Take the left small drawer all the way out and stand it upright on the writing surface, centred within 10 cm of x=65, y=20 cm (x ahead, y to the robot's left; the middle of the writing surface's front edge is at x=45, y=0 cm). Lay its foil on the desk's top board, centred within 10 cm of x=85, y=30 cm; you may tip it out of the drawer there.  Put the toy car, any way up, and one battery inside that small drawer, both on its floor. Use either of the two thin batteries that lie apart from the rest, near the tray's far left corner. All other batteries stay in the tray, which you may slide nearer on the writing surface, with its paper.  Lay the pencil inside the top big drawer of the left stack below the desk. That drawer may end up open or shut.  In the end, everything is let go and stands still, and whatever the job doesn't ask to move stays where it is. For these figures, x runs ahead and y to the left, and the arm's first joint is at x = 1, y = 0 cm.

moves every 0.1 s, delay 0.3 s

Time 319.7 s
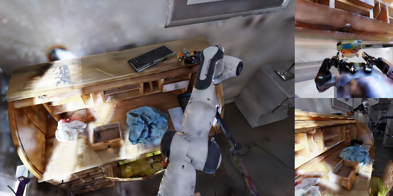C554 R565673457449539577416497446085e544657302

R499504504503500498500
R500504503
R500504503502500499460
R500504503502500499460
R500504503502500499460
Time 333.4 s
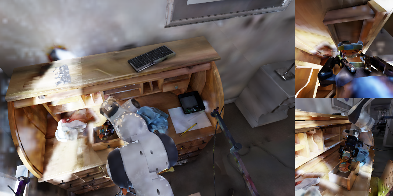C554 R434760371436576491511498401065e502636288

R500520507503498500490
R500519507503498500490
R500517507503498501490
R500517506503498501490
R500517507503499501490
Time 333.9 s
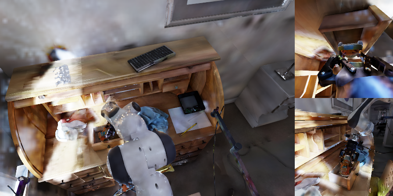C554 R434767370437577491511497401065e501639291

R500517507
R500515506
R500514506
R500513506
R500511506
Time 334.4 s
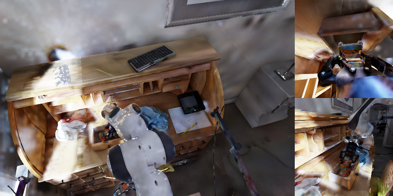C554 R434770370437577491511498401065e501641292

R500510506
R500509506
R500508506
R500508505
R500506503
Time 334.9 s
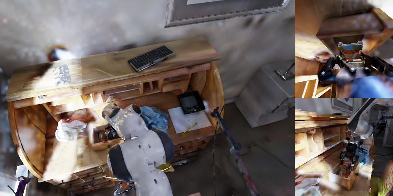C554 R434772370436577491511498401065e501642293

R500503502
hold
hold
R500500500500499500514
R500500499500499500511
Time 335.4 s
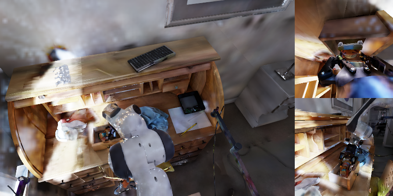C554 R434774371436577492512500401065e501643295

R500500499500500500511
hold
R501501498
R501501498
R501501498
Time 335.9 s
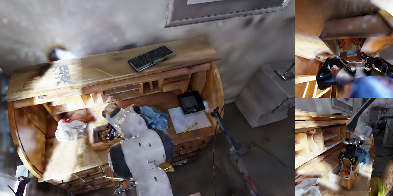C554 R434774372436576492512500401076e501643295

R501501498
R501501498
R501501498
R501501498
R502498498
R502494499
R505483499
R507472500
R508457495
R509446488
R506440472497500498500
R505438459496501497500
R499453448495506493479
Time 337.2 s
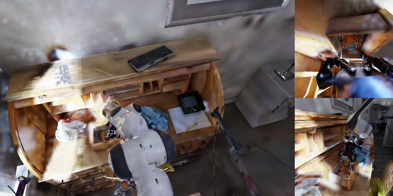C554 R434770374435576494512502401076e502642294

R493470440494510490479
R494485451495509490482
R492497452496512488492
R492504455496515487500
R494504463497514489500
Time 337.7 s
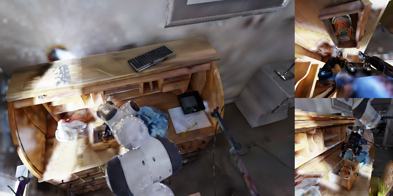C554 R432752364437578496506500400059e503629280

R491504460497515488500
R489503459497517487500
R492501466498514489500
R490501462498515489500
R489502461498517488500
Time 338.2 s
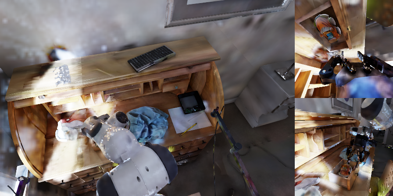C554 R427755350448585502490496401055e499625271

R492501467498515490500
R490502464498516490500
R489503463498518489500
R493501470498516490500
R490502466498517490500
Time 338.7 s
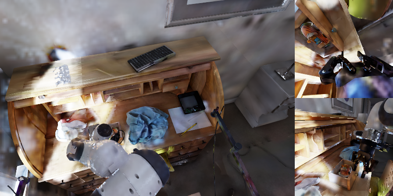C554 R421759337461592508472496404055e495623265

R489503463498518489500
R492501469499516491500
R490504466499517491500
R490508465499519491500
R494507473499516492500
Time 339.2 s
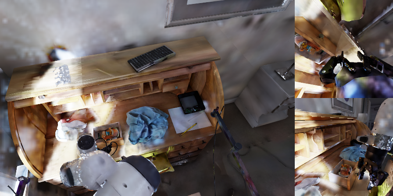C554 R416762327473596510456498410055e490623260

R494515473500517492500
R494523474501519492500
R497520483501515493500
R496527484504515495500
R495532488506517496500
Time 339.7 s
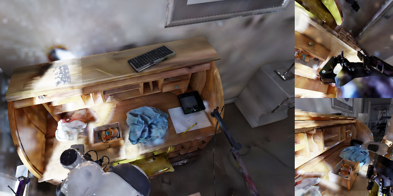C554 R410765313484598514439502421055e484623253

R495527494507514497500
R493533496509514500500
R492538500512514501500
R493536502512513502500
R493541502513513502500
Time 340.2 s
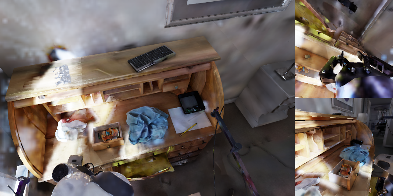C554 R409776305492598519426507433055e474628248

R493542504514512503500
R492540506514512504500
R492530508512510503500
R492525508511508503500
R491519509509507503500
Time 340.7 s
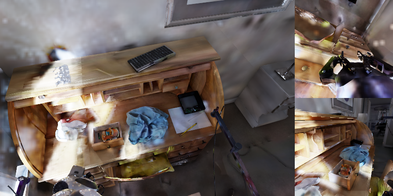C554 R408790302493595532417512446055e459639239

R492515509508507503500
R492513508508507503500
R493510507507506502500
R492508506507505502500
R492507506506504502500
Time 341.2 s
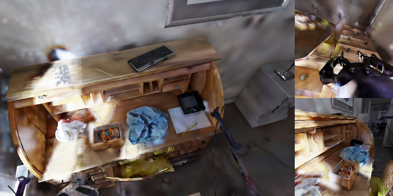C554 R408800302494591541412515454055e449651228

R493506506506504502500
R493506506505504503500
R493503506505503502500
R494500505504503502500
R494498505503502502500
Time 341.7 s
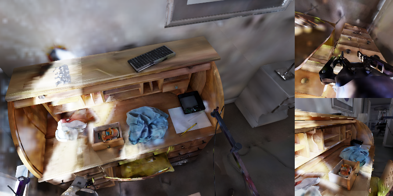C554 R408805302495589545410516459055e446658223

R494496505503502502500
R494495505502502502500
R494495504502502501500
R494495504
R494495504
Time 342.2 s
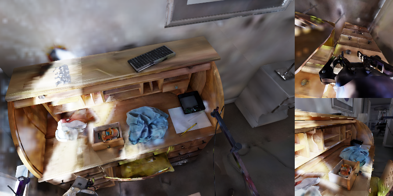C554 R407807302495588547410516460055e445661221

R495495504
R495495504
R496496503
R498497502
R498497502
R499498501
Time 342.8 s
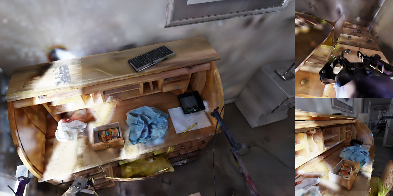C554 R406806303494588547409515461055e445661221

hold
hold
hold
hold
hold
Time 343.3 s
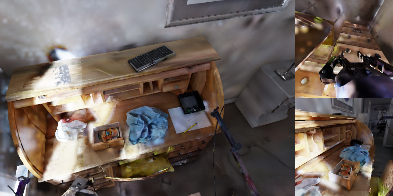C554 R406806303494588548409515461055e445661221

hold
hold
hold
hold
hold
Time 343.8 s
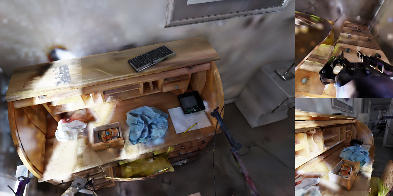C554 R406805303495587549409515462055e445661220

R500502502
R500504503
R499510507
R498515511
R497522517
R495528520
R494532522
R493534522
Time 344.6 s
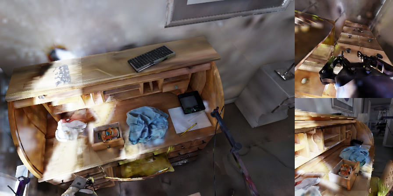C554 R406807305496587549409517462055e444664220

R492532520499498502500
R491529517499497502500
R491523512499497503500
R492517508499497503500
R493511504498497503500
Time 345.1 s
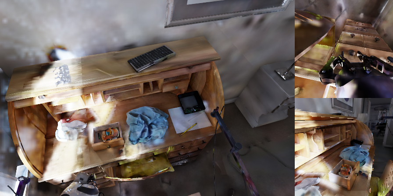C554 R406816313498587550408518465055e440672226

R494507501498497503500
R494505499498497503460
R495503498498497502460
R496503498498497502460
R496503499498497502460
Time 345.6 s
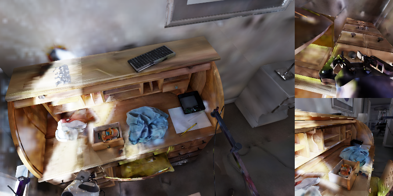C554 R405820316497586550408518464054e439677229

R500503501498498502467
R500503501498498502467
R500503501498498502467
R500503501498498502490
R500503501498498502490
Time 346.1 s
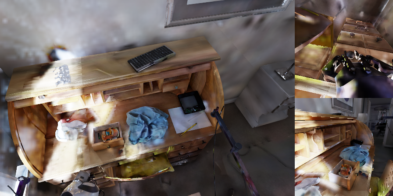C554 R404821315497587550408517464034e439677229

R500503501498498502490
R500503501498498502490
R501503497498498501490
R502503493498498501490
R505503482496498499490
R508503471495499498490
R513503457493499496490
R517503443492499494490
R517503444492500493490
R518503437492500492490
R519503434491501492490
R517502442492501493490
R517502440492501493490
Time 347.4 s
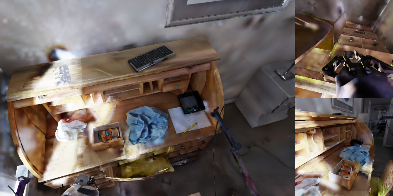C554 R406821308499588547409519463034e440674227

R518502438492502493490
R515502445492502494490
R516501441492502494490
R517501438492502493490
R515501445493502494490
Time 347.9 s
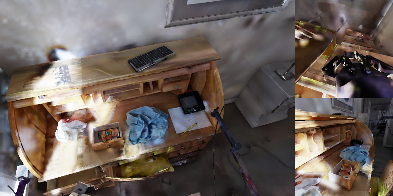C554 R411821294506590542411523462034e442669221

R515501443493502494490
R514501445493502495490
R513500448493502495490
R511500456494502496490
R510500460494502497490
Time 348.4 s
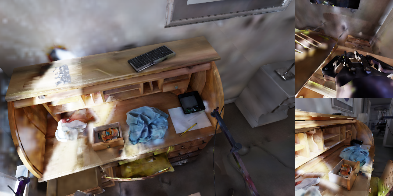C554 R414821282512592538412527462034e444665216

R509500463495502497490
R508500465495502497490
R508500467495501497490
R507500468496501498490
R506500470496501498490
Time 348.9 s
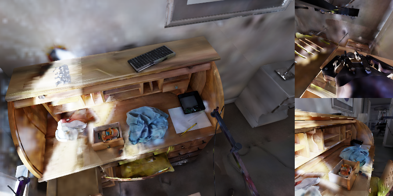C554 R417821272516593534412529462034e446662214

R506500471496501498490
R506500471496501498490
R506500472496501498490
R505499474497501499490
R504499477497501499490
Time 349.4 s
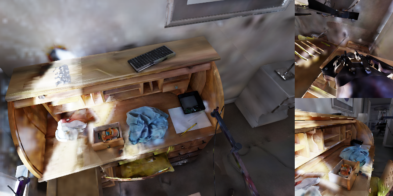C554 R419821268518593532413531461034e447661213

R504499479497501499490
R503499480497501499490
R503499481497501499490
R503499481497501500490
R503499481497501500490
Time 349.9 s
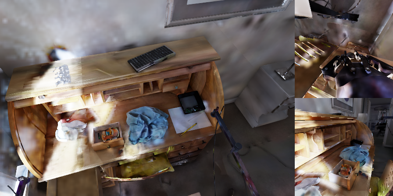C554 R419821266519593531413531461034e447661213

R503499481497501500490
R503499481497501500519
R503499481497501500519
R503499481497501500519
R503498484498502500512
R502496492
R502495498
R503495500
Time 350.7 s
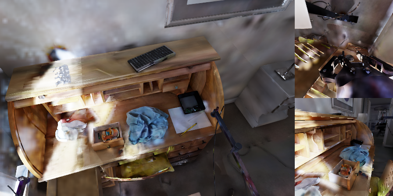C554 R419822262519593530413531460051e447661212

R504495501
R504496501
R504496501
R504496501
R504496501
R503490501
R503484500
R501467498
R500453498
R499436497
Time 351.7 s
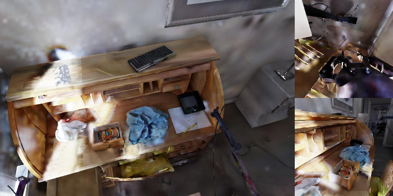C554 R419822260519594529413530461053e448659212

R500424496
R502422504497498500478
R505424513494497501478
R509432531491495503480
R511439546488493504491
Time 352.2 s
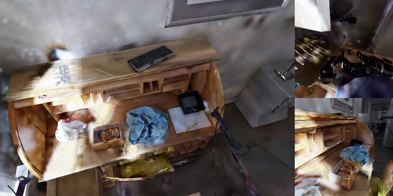C554 R417805260520593530412530463051e456647211

R513445556486492505500
R512448562484491506500
R511450564484490506500
R511450564485489507500
R512456556487489506500
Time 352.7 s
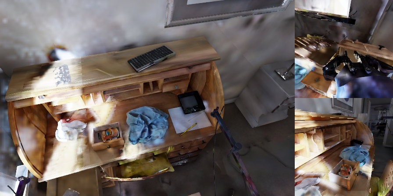C554 R418785270516596522413524458030e470630222

R512462548489489506500
R510469540491489505500
R512474538493487504500
R516477539494486503500
R517480538495487502500
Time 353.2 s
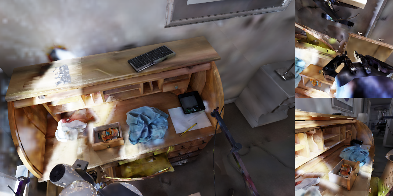C554 R425769294508600504417509446030e485621242

R522482539496486502500
R526484540497484502500
R527485537498484502500
R531487537499483501500
R535488536500481500500
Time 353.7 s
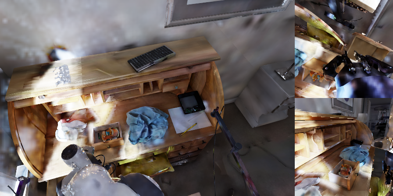C554 R432762305506600497425502433030e493618247

R537490535501480500500
R540491535501480500500
R542491534501479500500
R543491532501479500500
R544491532502479500500
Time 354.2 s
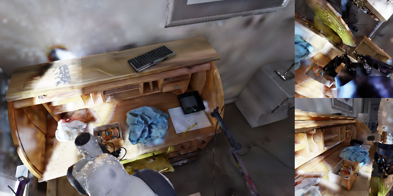C554 R444759315506600495440500420030e499617250

R544491532502479500500
R543491532502479500500
R543492532501479500500
R544492533501479500500
R543492533502479500500
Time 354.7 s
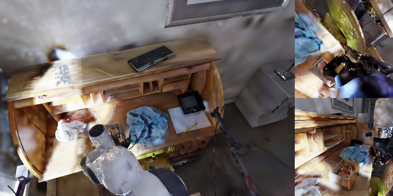C554 R459758325507600496460499408030e504616252

R544492534502479500500
R544491535502480500500
R544491535502480500500
R545492537503481500500
R545492538503482499500
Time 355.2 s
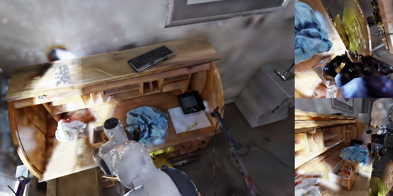C554 R474756334508600496482498402030e509616254

R545493539504483499500
R546495539504484498500
R547498540504484498500
R548500541504485498500
R549502542505487497500
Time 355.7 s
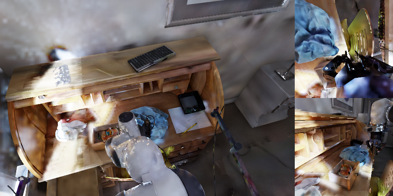C554 R489755341507600497502497400030e511616255

R551503543505488497500
R552504543505489496500
R539503536505491496500
R539504536505492496500
R540506536505492496500
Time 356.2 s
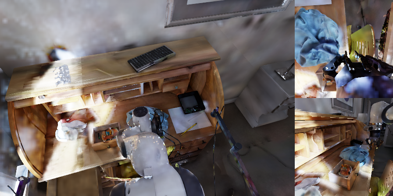C554 R505755349507600498517497402030e510617258

R546507538505492496500
R540506534504493496500
R542506534504494496500
R543507535504494496500
R548508537504493496500
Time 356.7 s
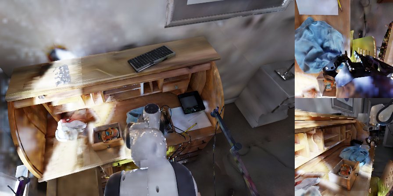C554 R516757355507600499524497403030e507619263

R542508533504494496500
R544509533504494496500
R545509534504494496500
R549510536504494495500
R542509532504495495500
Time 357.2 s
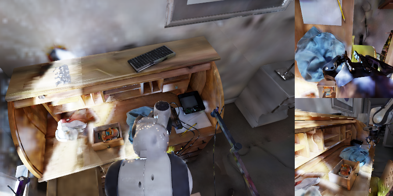C554 R531759361508600500529498404030e506623270

R544510532504494495500
R545511533504494496500
R550511534504493496500
R544510530503494496500
R545512530503495496500
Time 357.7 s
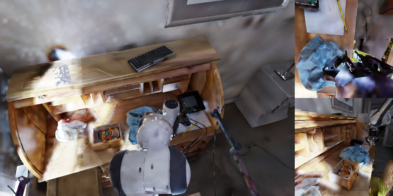C554 R544762367509600501532498405030e507627277

R546515531503495496500
R549517533503494496500
R541515528502495496500
R539520526502496496500
R534523523502496497500
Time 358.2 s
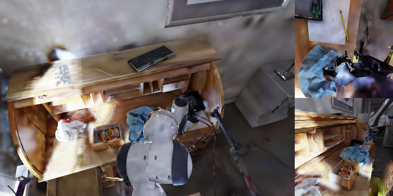C554 R557764373510599503536499407030e510631284

R531525522502496497500
R531524521502497497500
R529521520503497497500
R524517519503497497500
R521515517503497497500
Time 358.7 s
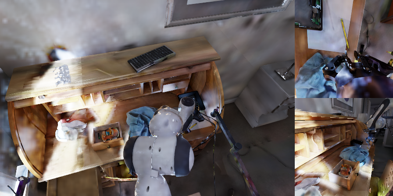C554 R567770377510599503538499408030e514637291

R519513516503497497500
R518513515503497497500
R519513515503497497500
R519513514503498497500
R519513514503498497500
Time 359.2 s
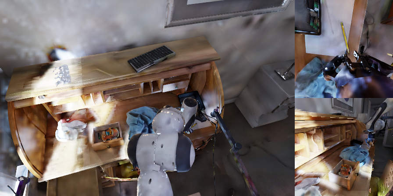C554 R571774379510599503538498408030e516641295

R516511513503498497500e512511509
R514509513503497497500e511509508
R513507511502497497500
R514505510502497497500
R513504510502497496500
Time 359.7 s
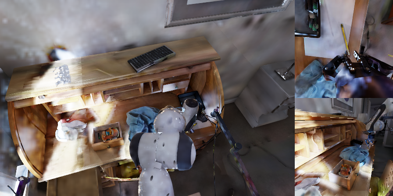C554 R573776380510599503538499408030e517643297

R513505509502497496500
R512505509502497496500
R512505508502497496500
R513505508502497496500
R513505508501497496500
R513505508501498496500
R513505508501498496500
R513505508502498496500
R513505508501498496500
R513505508501498496500
R513505508501498496500
R513505507501498496500
R513505507501498496500
R512505507502498497500
R510505507502498497500
